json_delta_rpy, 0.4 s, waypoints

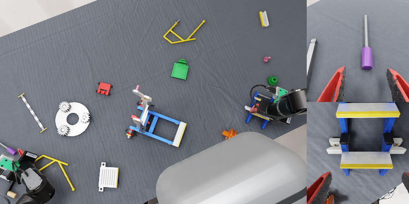R 171 -369 72, 2 -2 -100, -75 -66 -1, 85. L 441 530 39, 70 46 -54, 55 -84 0, 46. Camera 217 68 923, 21 -10 -97, -44 -90 0

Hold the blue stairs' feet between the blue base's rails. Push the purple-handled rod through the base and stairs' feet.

{"right": {"position": {"x": 0.9, "y": 0.7, "z": -4.1}, "rotation": {"roll": 0.0, "pitch": -0.1, "yaw": 0.1}, "grip": 0.96}, "left": {"position": {"x": 2.5, "y": -0.4, "z": -4.5}, "rotation": {"roll": -0.2, "pitch": 0.1, "yaw": -0.1}}}
